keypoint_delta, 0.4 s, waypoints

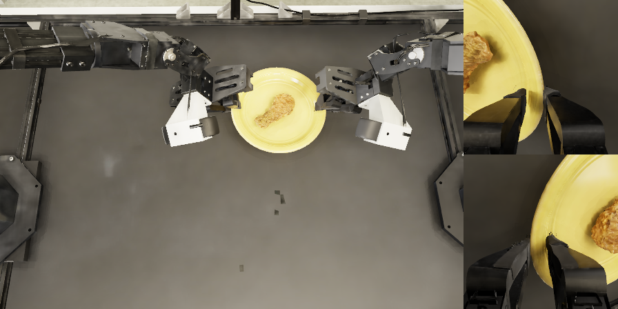R 167 620 298, -45 89 2, -89 -45 1, 12. L 0 620 301, 48 88 -1, -88 48 2, 12. Camera 684, -1 95 32, 100 1 0

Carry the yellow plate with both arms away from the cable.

R500533501488494502509504502 L499532501513494501492505501
